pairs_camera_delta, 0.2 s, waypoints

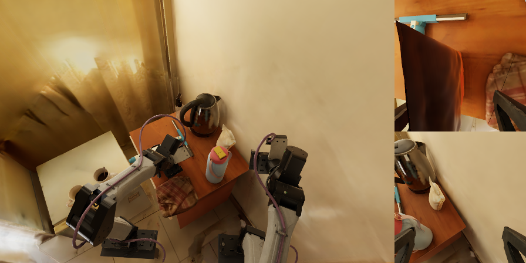R 245 76 777, 0 -38 92, 100 4 2, 90. L -111 133 954, 10 14 98, 51 84 -17, 69. Camera 1000, 2 -54 -84

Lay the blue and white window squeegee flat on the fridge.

R: position x=+0 y=+0 z=+0 | L: position x=+4 y=+2 z=-11 rotation rx=-1.0 ry=+1.4 rz=+0.2 grip=+1
